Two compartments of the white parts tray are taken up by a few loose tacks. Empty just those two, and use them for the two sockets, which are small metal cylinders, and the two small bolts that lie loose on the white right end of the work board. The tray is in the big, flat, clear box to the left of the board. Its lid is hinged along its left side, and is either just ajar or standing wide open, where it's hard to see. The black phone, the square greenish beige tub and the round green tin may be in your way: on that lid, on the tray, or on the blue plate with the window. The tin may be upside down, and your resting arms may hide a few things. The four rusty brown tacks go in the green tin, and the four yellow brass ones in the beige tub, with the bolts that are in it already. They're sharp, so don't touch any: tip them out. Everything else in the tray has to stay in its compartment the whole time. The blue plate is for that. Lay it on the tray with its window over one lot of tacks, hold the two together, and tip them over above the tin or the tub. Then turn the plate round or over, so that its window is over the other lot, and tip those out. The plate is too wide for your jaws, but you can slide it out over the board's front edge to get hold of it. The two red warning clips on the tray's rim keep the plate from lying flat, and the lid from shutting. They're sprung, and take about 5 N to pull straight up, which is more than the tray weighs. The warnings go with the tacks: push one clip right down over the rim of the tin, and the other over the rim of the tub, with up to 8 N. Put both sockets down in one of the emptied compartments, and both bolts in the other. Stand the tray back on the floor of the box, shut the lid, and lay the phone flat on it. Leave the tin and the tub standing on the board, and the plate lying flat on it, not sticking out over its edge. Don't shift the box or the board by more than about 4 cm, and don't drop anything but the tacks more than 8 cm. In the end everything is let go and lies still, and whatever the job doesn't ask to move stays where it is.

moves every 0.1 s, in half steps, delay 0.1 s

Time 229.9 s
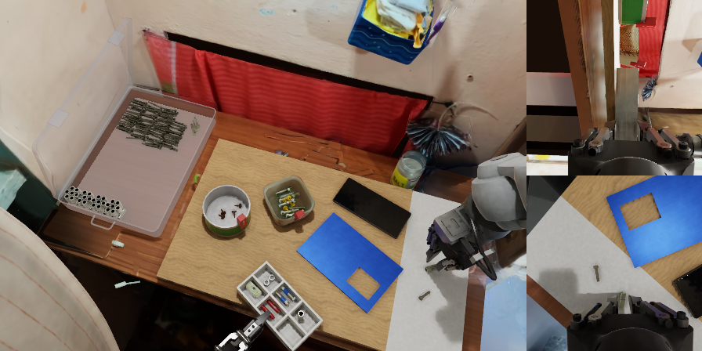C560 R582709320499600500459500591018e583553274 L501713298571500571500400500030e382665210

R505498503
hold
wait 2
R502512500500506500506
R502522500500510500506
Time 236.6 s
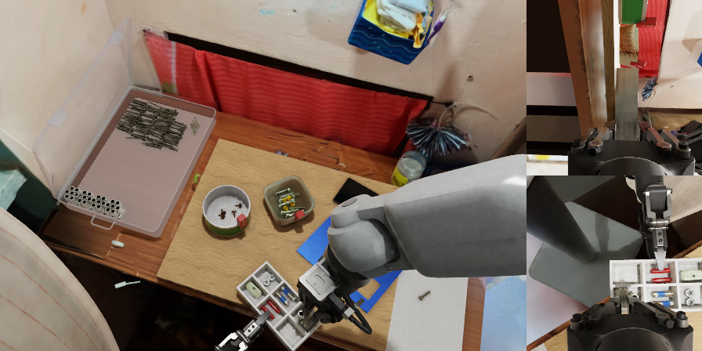C560 R519708293485598486433500574011e579558283 L501713298571500571500400500030e382665210

R502512498e514516520
R498512498
R498514500
R500512498
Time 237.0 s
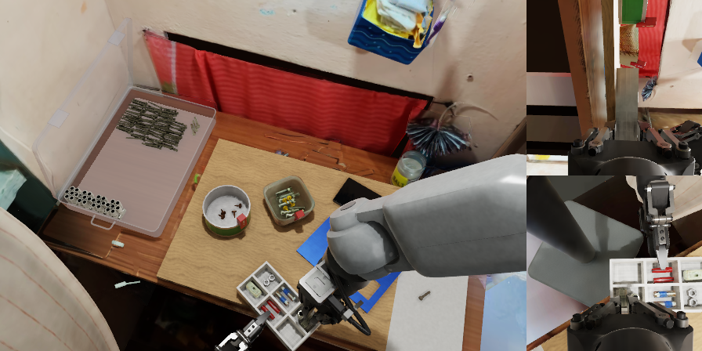C560 R519710293485598486433500574011e580560286 L501713298571500571500400500030e382665210

R500512500
R502514500
R502512500e505512513
R502506500e508510510
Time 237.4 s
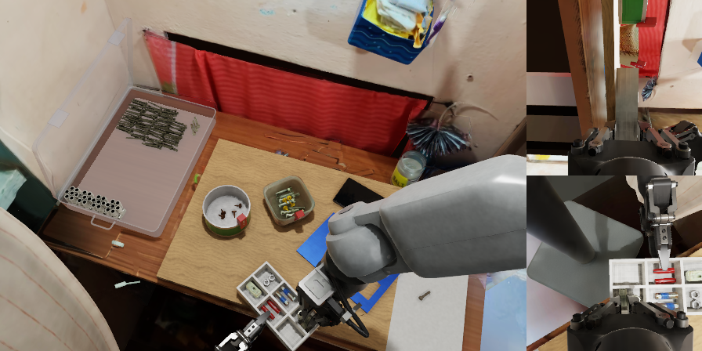C560 R519712293485598486433500574011e580561288 L501713298571500571500400500030e382665210

hold
hold
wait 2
R500500502500498500514
R500498502500498500507
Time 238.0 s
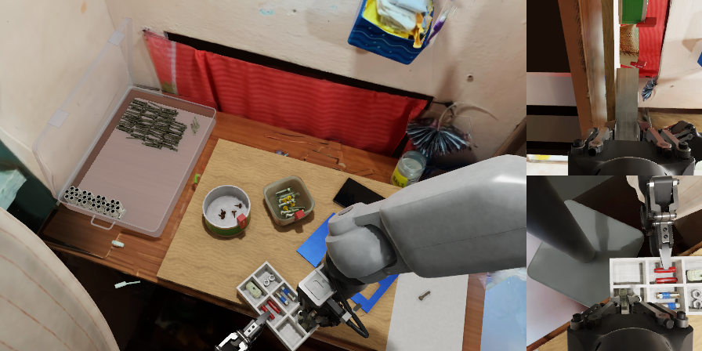C560 R519713293485598486433500574011e581562288 L501713298571500571500400500030e382665210

R500460500
R500422500
R495440505
R494478507
